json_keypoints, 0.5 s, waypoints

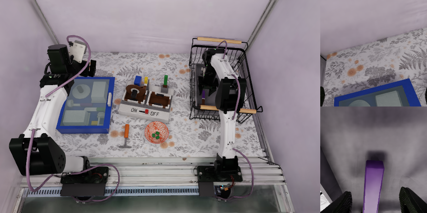R 418 -279 68, -23 2 -97, -10 -99 1, 43. L 427 306 307, 88 -7 -47, -18 -97 -19, 94. Camera -165 8 937, 50 -4 -87, -2 -100 4
{"right": {"points": [445.6, -281.1, 184.6, 421.2, -247.4, 67.6, 414.7, -310.3, 68.0]}, "left": {"points": [321.7, 314.4, 363.7, 417.1, 251.6, 296.0, 437.2, 361.3, 317.8]}}

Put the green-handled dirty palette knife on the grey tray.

{"right": {"points": [424.4, -267.4, 292.6, 450.5, -251.3, 172.3, 436.6, -313.8, 178.1]}, "left": {"points": [321.7, 314.4, 363.7, 417.1, 251.6, 296.0, 437.2, 361.3, 317.9]}}
